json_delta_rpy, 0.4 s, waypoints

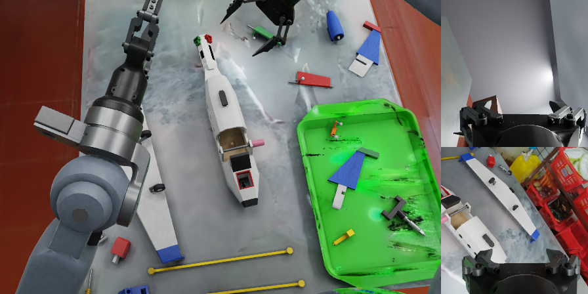R 590 -194 243, 8 67 -74, 71 48 52, 88. L 554 -41 441, 80 -60 11, -26 -17 95, 96. Camera 113 41 900, 38 -16 -91, -38 -92 0

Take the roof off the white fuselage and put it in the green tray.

{"right": {"position": {"x": -13.6, "y": 29.9, "z": -53.6}, "rotation": {"roll": -18.5, "pitch": -2.5, "yaw": 19.0}, "grip": 0.85}, "left": {"position": {"x": -50.8, "y": -99.2, "z": -25.3}, "rotation": {"roll": 6.9, "pitch": 5.5, "yaw": -9.5}, "grip": 0.92}}
